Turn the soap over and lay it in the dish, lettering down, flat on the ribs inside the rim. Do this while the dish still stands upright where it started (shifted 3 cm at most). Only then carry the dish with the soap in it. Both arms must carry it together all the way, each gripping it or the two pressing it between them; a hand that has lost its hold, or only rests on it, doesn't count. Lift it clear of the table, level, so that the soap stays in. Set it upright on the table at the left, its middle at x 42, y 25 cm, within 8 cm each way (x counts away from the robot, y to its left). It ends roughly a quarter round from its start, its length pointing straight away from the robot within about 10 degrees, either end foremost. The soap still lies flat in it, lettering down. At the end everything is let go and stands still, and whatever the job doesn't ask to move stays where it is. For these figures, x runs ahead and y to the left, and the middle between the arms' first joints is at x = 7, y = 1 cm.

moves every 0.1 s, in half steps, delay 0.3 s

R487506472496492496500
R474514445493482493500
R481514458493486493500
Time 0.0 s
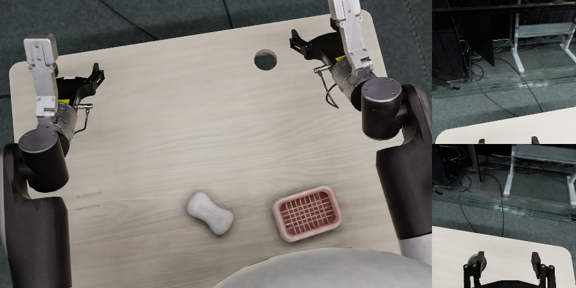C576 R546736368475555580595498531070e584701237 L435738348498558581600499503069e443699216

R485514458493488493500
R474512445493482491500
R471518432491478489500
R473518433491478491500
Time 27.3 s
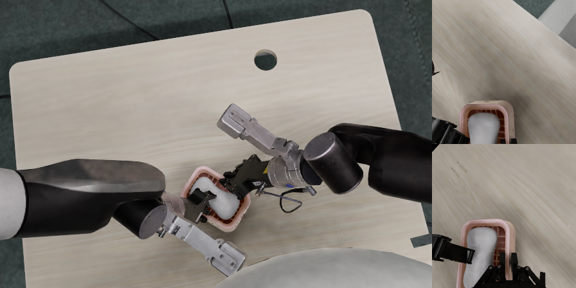C576 R501756299439579511554531578009e610669271 L492755281537593504443527422008e419634265

R463496504502520502492 L442502512500518502494e469506472
R463496504502522502492 L442502514500520504494e465516468
R455498505500530500492 L432504516500526502494
R463496506502522500492 L446502514500516502494
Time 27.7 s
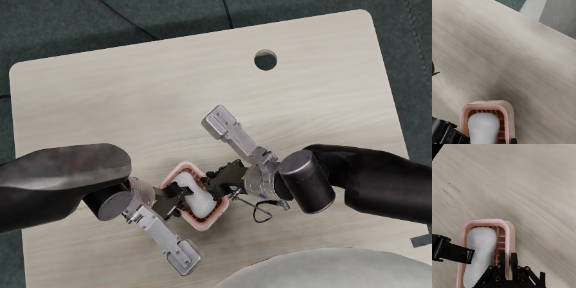C576 R493756299442579520565531569009e605677269 L482755283538593499432527432008e412633260

R461496506502522502492 L442502514500518502494e480512478
R451496505500528502492 L430502518502528502494e477520473
R464498502500520500492 L444504514500518502494
R463498504500522500492 L444504516500518502494
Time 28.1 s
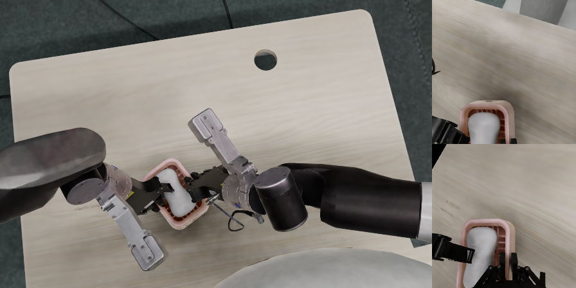C576 R484756299447579532578531555009e596684267 L470755286537592491420527447008e408635256

R451498505500530500492 L429504522502528502494
R461500504500522500492e448530476 L444504516502518504494e493516489
R462502502500522500492e445528472 L442506516500518504494e495522491
R452504501500530502492 L430510518500526502494
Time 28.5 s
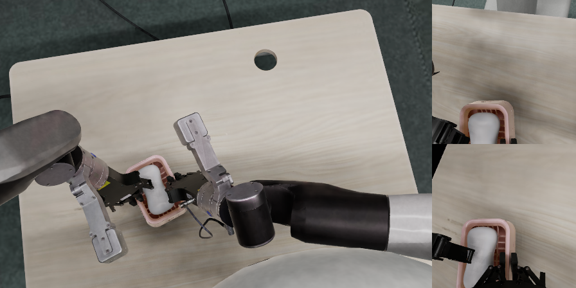C576 R476756299453579540586530540009e585690263 L459755289535592485412527462008e407638254

R464504502502522500492 L446508516502518504494
R470512503500518500492 L452518515502516504494
R468518502500520500492 L450524516502518502494
R468520500500520500492 L452524515500516504494
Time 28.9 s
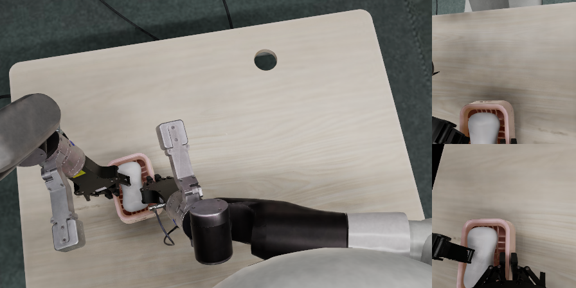C576 R468757299460579547591531526009e572694259 L450756291533592480407528476008e408641254

R476514501500514500492 L460518512500512504494
R490516503500508500492 L475520509502506504494
R498518504 L483524506
R502518502 L485522504
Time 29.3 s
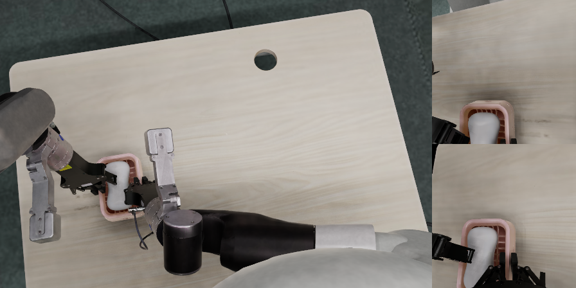C576 R462760299465579551594531516009e564695256 L444760293531592476405528485008e410644256

R500514504 L485518504
R500514504 L485518506
R502514504 L487518507
R502512504 L487518505
